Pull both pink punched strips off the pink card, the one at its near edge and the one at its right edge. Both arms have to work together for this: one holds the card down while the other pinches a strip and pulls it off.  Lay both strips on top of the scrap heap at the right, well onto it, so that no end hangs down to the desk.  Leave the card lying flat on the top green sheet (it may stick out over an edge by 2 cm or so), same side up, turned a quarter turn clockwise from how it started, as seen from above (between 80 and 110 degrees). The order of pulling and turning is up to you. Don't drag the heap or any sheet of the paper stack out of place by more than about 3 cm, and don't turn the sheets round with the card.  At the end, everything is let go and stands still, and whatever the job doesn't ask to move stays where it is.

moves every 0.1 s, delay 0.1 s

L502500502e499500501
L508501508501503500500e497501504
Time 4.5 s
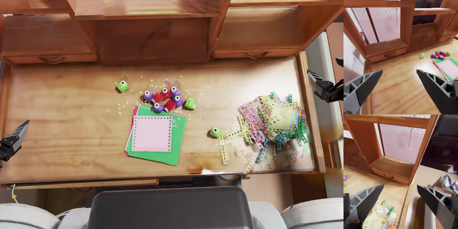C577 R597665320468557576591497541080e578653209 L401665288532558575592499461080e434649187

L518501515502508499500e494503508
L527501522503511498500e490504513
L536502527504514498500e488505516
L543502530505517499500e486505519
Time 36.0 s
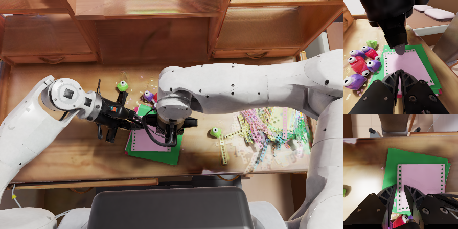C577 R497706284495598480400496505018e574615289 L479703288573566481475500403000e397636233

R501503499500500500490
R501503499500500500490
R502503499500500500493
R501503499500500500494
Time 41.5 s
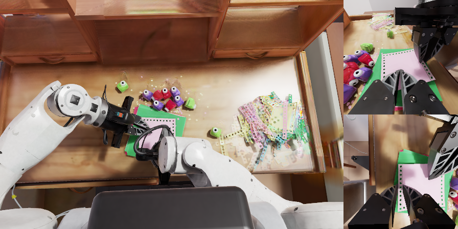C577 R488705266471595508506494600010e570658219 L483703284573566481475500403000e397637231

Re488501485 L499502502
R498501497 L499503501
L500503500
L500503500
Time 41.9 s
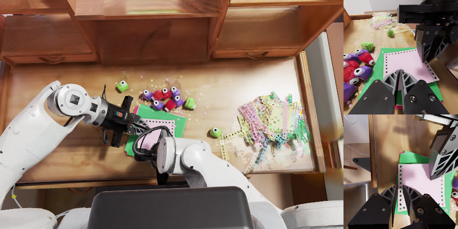C577 R487705266470595507507495600010e566658214 L482704285573566481475500403000e397637232

R501501501 L500503500
R501502501 L499503500
L499503500
L500504500
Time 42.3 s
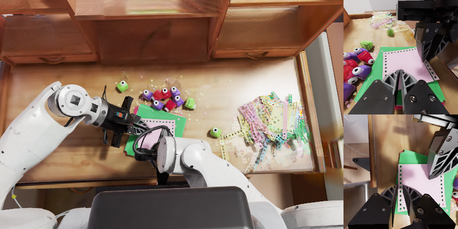C577 R488705266471595507507495600010e566658214 L482705285573566481475500403000e397638232

L500503500
L500502500
L500503500
L500504500
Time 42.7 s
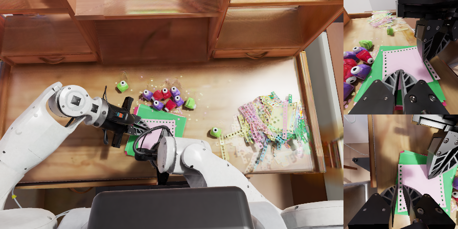C577 R488705266471595507507495600010e566658214 L482706285573566481475500403000e398638232

L499503500
L498503500
L498503500
L498503500
L498503500
L498503500
L498503500
L498503500
R500498499500499501500 L498503500
R500495499499498501500 L498503500
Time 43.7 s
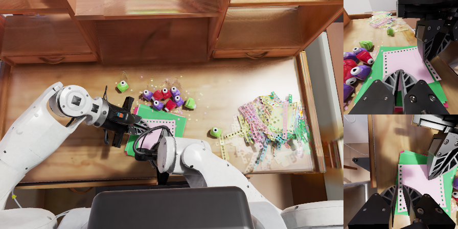C577 R488705266470595507507495600010e566658214 L483706285573565481475501403000e398638232

R500492500499499502500e494500493 L498503500
R500491501500500503500e495499490 L498503500
R499493500499501503500 L498503500
R500495502499500503500 L498503500
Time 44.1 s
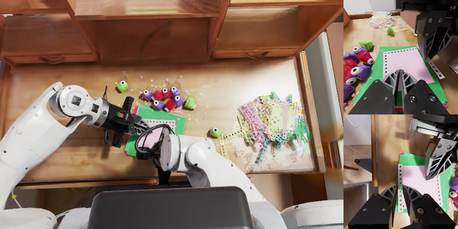C577 R488703266467594505506497600010e565658212 L483706285573565481475501403000e398638232

R501498507e490501495 L498503500
R502500511499500500500e495502506 L498503500
R499504508497500500500 L498503500
R503506513499499498500e504502518 L498503500
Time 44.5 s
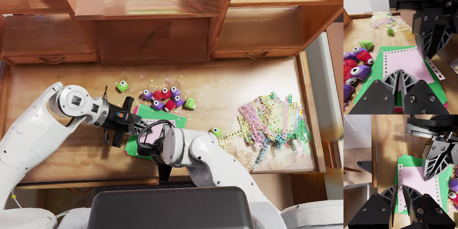C577 R488703269466594502506500600010e564659214 L483706285573565481475501403000e398638232

R502506508 L498503499
R502505506e495501500 L498503499
R501504502501500500514e493500490 L498503500
R499503499500501503505 L498503500
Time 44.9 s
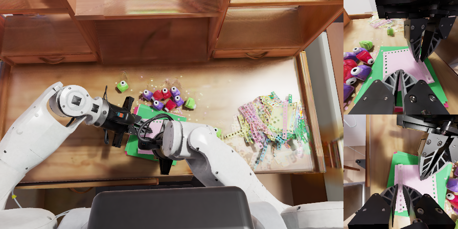C577 R488705271467594502505499600015e565659216 L483706285573565481475501403000e398638232

R500504498500500505500 L498503499
R501505498500500505500 L498503499
R501504498500501503484 L498503500
R501502498499500500484 L498503500
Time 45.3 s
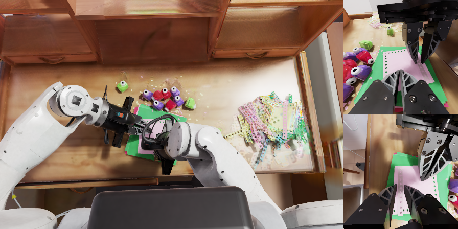C577 R487706271460592503506500600010e564658212 L483706285573565481475501403000e398638232

R502502499499500499491 L498503499
R502502500500500499491 L498503499
R502502500500500499491 L498503499
R502498500 L498503499
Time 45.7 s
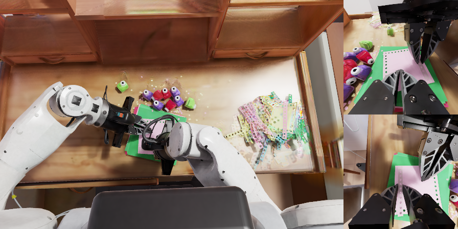C577 R488706271460592502506500600010e564658212 L483706285573565481475501403000e398638232

R502494500 L498503500
R503484501501500504491 L498503499
R504475503502500508491 L498503499
R510471503501500509491 L498503499
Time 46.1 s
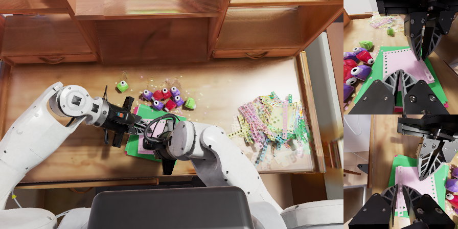C577 R489701271456590503506500600010e566658211 L483706285573565481475501403000e398638232

R513469501501500509491 L498503499
R517469502501500508491e526491498 L498503499
R518469500501500508491e531489500 L498503499
R515483503502500503491 L498503499
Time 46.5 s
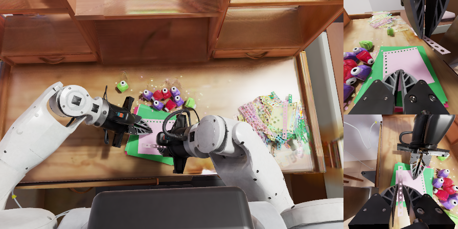C577 R494687272444583503506501600010e572656210 L483706285573565481475501403000e398638232

R506496500 L498502500
L498502499
L498503499
L498503499
L498503499
L498503499
L498503499
R500499500e501500499 L498503499
R500499501501500501491e502499499 L498503499
R500499503501501502491e504498499 L498503499
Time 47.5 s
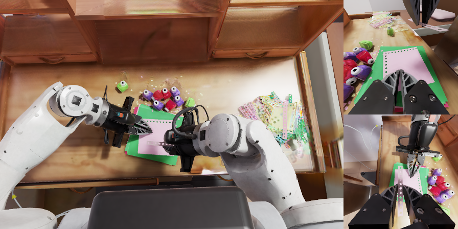C577 R495686272443582503506500600010e576654210 L483706285573565481475501403000e398638232

R501500504501501502491e505497499 L498503499
R501499506502502503491e507497499 L498503499
R500499507502502503491e509496498 L498503499
R501499508502503504491e510495499 L498503499
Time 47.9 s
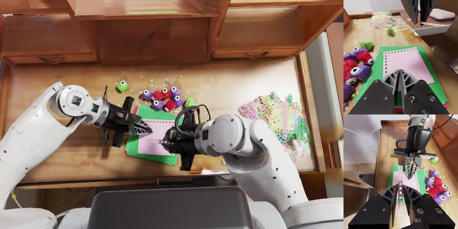C577 R495685274440579506508498600010e579653209 L483706285573565481475501403000e398638232

R501498510503504505491e512493498 L498503499
R503498510503504505491e514492498 L498503499
R503497511502505505491e515492498 L498503499
R505496513502507506491e515491499 L498503499
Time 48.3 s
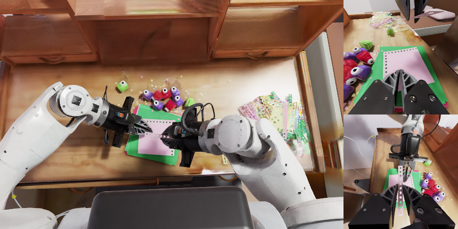C577 R494683279433573513514496599010e583650209 L483706285573565481475501403000e398638232

R506495514502508506491e516489498 L498503499
R508496515502508506491e517489499 L498503499
R509495517501510506491e517488499 L498503499
R512496518500512506491e518487500 L498503499
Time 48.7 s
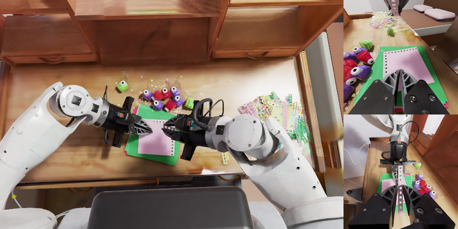C577 R496680285428566524528496596010e590646209 L483706285573565481475501403000e398638232

R515496519500512506491e518486500 L498503499
R519497520499513505491e518485500 L498503499
R521497521499515504491e518484501 L498503499
R524498522498516504491e518483501 L498503499
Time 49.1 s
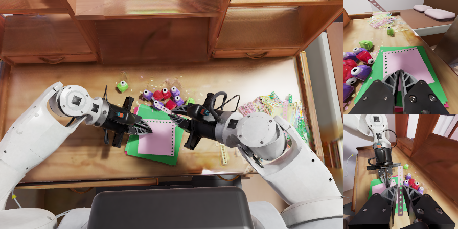C577 R501678294429559537547500588010e597640210 L483706285573565481475501403000e398638232

R528500521497517503491e518483502 L498503499
R532503521496518502491e517482502 L498503499
R534506519495518501491e517482503 L498503499
R538508518494519500491e516482504 L498503499
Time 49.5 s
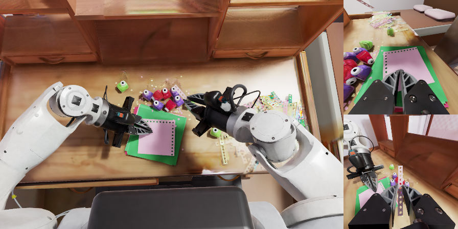C577 R513678304438559552568508573010e603634211 L483706285573565481475501403000e398638232

R541509515493519499491e515481504 L498503499
R543512512492519498491e515481505 L498503499
R544514509492519497491e514481506 L498503499
R545515505491519495491e513481506 L498503499
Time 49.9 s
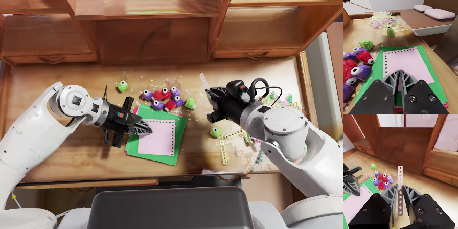C577 R529682310455566560586514549010e609627213 L483706285573565481475501403000e398638232

R546515501490519494491e512482507 L498503499
R545514498490517494491e511482506 L498503499
R544514494490516494491e510483506 L498503499
R543514490490516493491e509483507 L498503499
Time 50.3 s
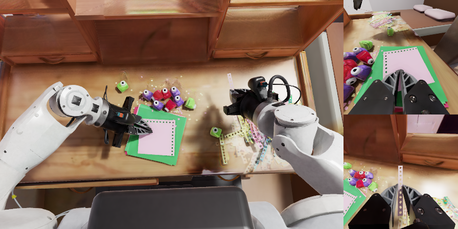C577 R547688310477578559597512523010e613620216 L483706285573565481475501403000e398638232

R540513487489515492491e508484507 L498503499
R538511485489513492491e507485508 L498503499
R535508485490512493491e506486507 L498503499
R533507484490511493491e506487506 L498503499
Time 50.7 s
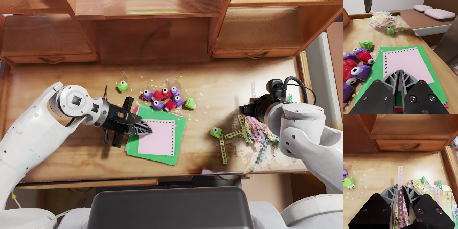C577 R563693304496587548600503502010e616614218 L483706285573565481475501403000e398638232

R529506483491509493491e505488506 L498503499
R526503485492508493491e504489506 L498503499
R522503485492507494491e503491505 L498503499
R519501488494506495491e503493504 L498503499
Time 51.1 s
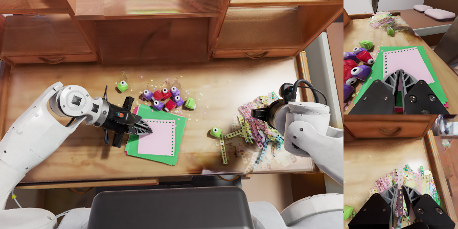C577 R573696297510593536599493491010e617610221 L483706285573565481475501403000e398638232

R515500491496505496491e502494503 L498503499
R511500492497503497491e502495503 L498503499
R507500495498502498491e501497502 L498503499
R503500498e500500502 L498503499
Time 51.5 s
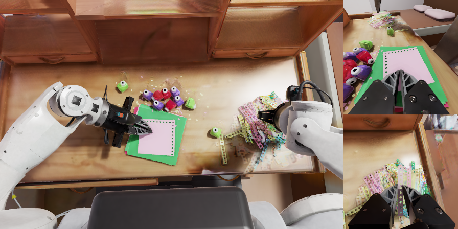C577 R578695294516593532598488486010e618608222 L483706285573565481475501403000e398638232

L498503499
L498503499
L498503499
L498503499
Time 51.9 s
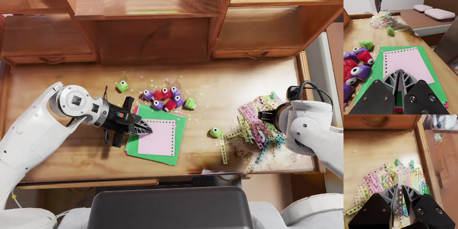C577 R578695294516593532598488486010e618608222 L483706285573565481475501403000e398638232

L498503499
L498503499
L498503499
L498503499
R500504499 L498503499
R500508499 L498503499
R500508500 L498503499
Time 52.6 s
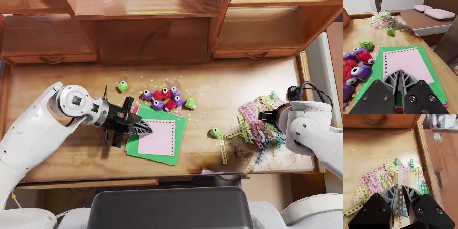C577 R578697294517594531598487486010e618609222 L483706285573565481475501403000e398638232

R499506502 L498503499
R499506501 L498503499
R499506501 L498503499
R499504501500500500514 L498503499
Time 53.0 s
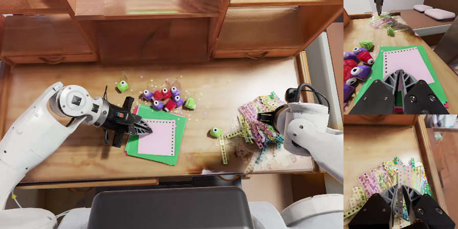C577 R579700294517593531598487486010e617611221 L483706285573565481475501403000e398638232

R499501501500500500510 L498503499
R499499501500500500507 L498503499
L498503499
L498503499
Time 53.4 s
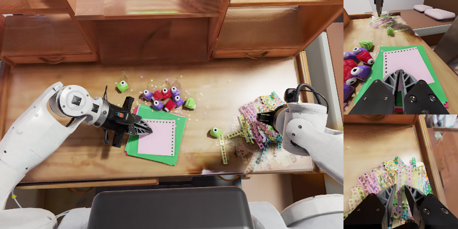C577 R578700294517593531598487486019e617612221 L483706285573565481475501403000e398638232

L498503499
R499494500 L498503499
R499487500 L498503499
R503470506500499500529 L498503499
R506457509500499500529 L498503499
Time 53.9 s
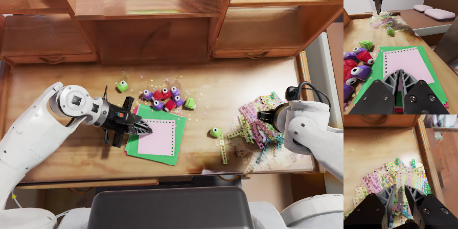C577 R578694295515594531598489485031e618609221 L483706285573565481475501403000e398638232

R508453510500499498540 L498503499
R505458504498499499534 L498503499
R502475504500500500521 L498503499
R500492503501500500506 L498503499
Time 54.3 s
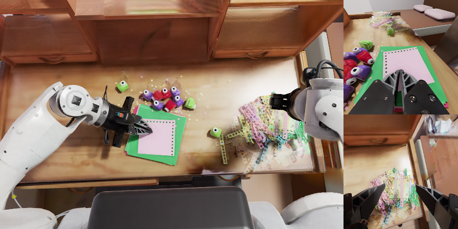C577 R580677300517593532598487486078e619604221 L483706285573565481475501403000e398638232

L498503499
L498503499
L498503499
L498503499
L498503499
L498503499
L498493499
L498483499
L488467500501500500540
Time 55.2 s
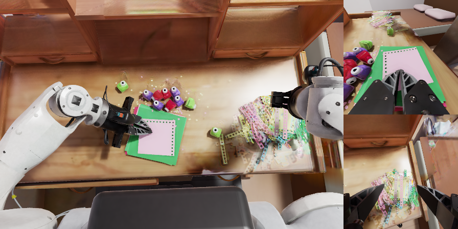C577 R580677299517593531598487486079e619604221 L483703285573566481475500403000e396636231

L478458501501500499540
L471455502501500500540
L469454501500500501540
L481472501501501501535
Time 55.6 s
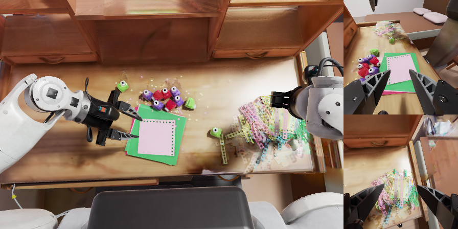C577 R580677299517593531598487486079e619604221 L473685284574565481476500403059e389627229

L493492501501501501520
L500499498500500500506
hold
hold
